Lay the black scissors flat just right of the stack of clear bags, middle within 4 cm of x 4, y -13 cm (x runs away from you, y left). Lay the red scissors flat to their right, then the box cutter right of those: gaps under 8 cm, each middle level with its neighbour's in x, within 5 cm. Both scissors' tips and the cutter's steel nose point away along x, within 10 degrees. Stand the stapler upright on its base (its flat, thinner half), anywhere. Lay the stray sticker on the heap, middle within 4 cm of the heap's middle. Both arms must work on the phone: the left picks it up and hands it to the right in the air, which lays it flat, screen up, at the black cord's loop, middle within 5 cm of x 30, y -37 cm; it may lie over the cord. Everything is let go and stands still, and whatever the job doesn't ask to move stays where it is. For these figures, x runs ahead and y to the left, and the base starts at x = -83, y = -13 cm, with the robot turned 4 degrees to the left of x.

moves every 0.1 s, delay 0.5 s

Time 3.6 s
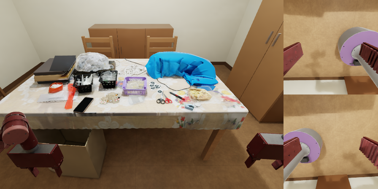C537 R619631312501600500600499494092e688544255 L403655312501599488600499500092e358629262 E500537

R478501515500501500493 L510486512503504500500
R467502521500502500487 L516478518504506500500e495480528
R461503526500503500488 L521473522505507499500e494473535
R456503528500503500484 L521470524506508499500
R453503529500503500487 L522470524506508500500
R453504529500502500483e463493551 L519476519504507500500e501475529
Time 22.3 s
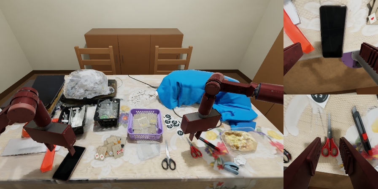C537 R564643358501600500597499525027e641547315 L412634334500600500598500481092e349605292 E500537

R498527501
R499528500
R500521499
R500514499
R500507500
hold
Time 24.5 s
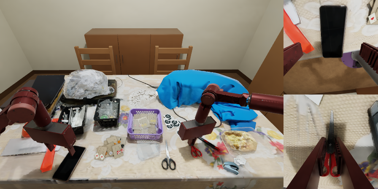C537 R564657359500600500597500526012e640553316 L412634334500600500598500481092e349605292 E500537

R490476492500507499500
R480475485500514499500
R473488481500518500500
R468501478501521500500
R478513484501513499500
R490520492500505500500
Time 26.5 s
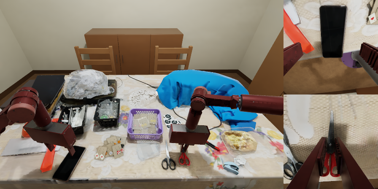C537 R551656349501600500600499493012e632553320 L412634334500600500598500481092e349605292 E500538

hold
hold
hold
hold
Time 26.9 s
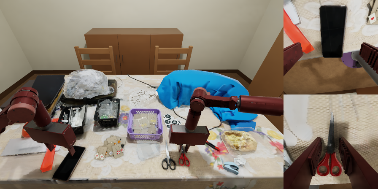C537 R551657349501600500600499494026e632552320 L412634334500600500598500481092e349605292 E500538

hold
R500488500
R500476500
R504463503500497500500
R508454504500495500500
R524464510500484500500
R539477516500474500500
R545489517500472500500
R546498517500471501500
R546501517500471501500
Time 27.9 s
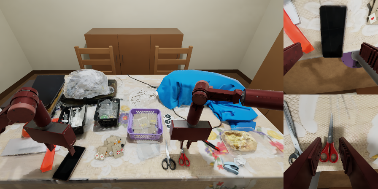C537 R552643349501600499600499499026e635547318 L412634334500600500598500481092e349605292 E500538

R545501517500472500500
R534509512500480500500
R522517508500487500500
R511518503500494500500
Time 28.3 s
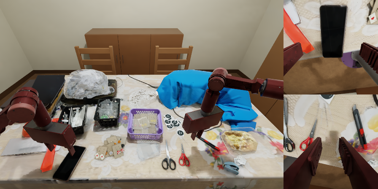C537 R569637356500600500590500543026e645543312 L412634334500600500598500481092e349605292 E500538

R503515500
R500508500
R500502500
hold
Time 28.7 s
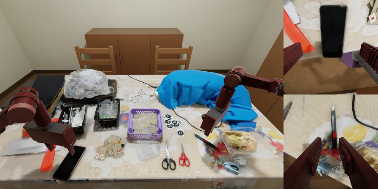C537 R584640362500600500571500570026e652545306 L412634334500600500598500481092e349605292 E500538

hold
R501511500
R502522500
R502526499
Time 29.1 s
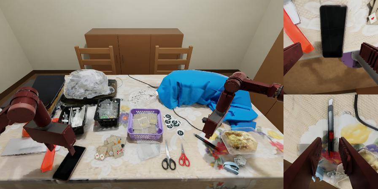C537 R585644362500600500571500570026e653547306 L412634334500600500598500481092e349605292 E500538

R501526499
R500520499
R500513499
R500506500
R500502500
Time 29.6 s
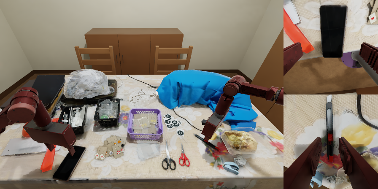C537 R586649362500600500572500570026e653549306 L412634334500600500598500481092e349605292 E500538

R500501500500500500494
R500501500500500500494
R500500500500500500489
R499500500500500500489
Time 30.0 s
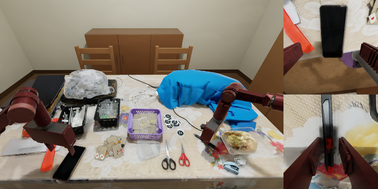C537 R586657362500600500572500570026e653552307 L412634334500600500598500481092e349605292 E500538

R500500500500500500492
R500500499500500500492
R500500500500500500495
R500500500500500500504
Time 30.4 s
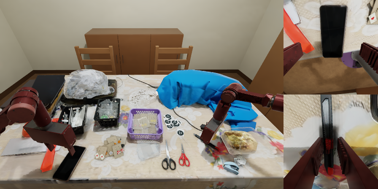C537 R586657362500600500572500570018e653552307 L412634334500600500598500481092e349605292 E500538

hold
hold
hold
hold
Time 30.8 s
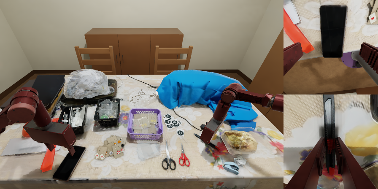C537 R586657362500600500572500570014e653552307 L412634334500600500598500481092e349605292 E500538

R500490500
R500479500
R492476493500509500500
R483476487501518500500
R478486482501523500500
R475496479500526500500
R474500479500527500500
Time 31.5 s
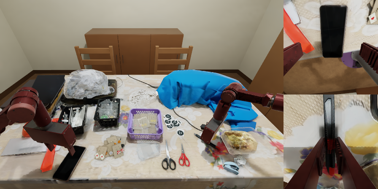C537 R586654362501600500571500570014e653551307 L412634334500600500598500481092e349605292 E500538

R474500479500527500500
R476503480500525500500
R477505481500524500500
R484513486500516500500
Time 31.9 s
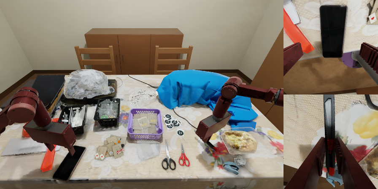C537 R579647356500600500589500545014e652548307 L412634334500600500598500481092e349605292 E500538

R491520493500507500500
R497513496499503500500
R499503498
hold
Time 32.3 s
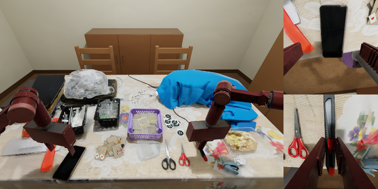C537 R568647347501600500600499504014e648548310 L412634334500600500598500481092e349605292 E500538

hold
hold
R500505500
R500508500
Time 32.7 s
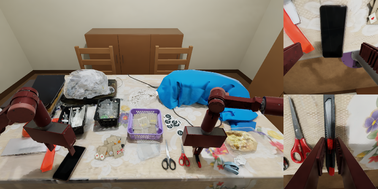C537 R565653343501600500600499493014e646550312 L412634334500600500598500481092e349605292 E500538

R500509499
R500509500500501500500
R500505500500501500514
R500502500500500500514
R500501500500500500505
hold
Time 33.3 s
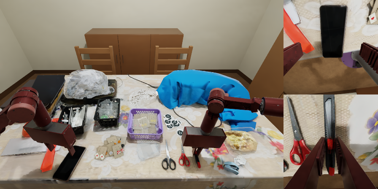C537 R565654344501600500600499493014e645551312 L412634334500600500598500481092e349605292 E500538

hold
hold
hold
hold
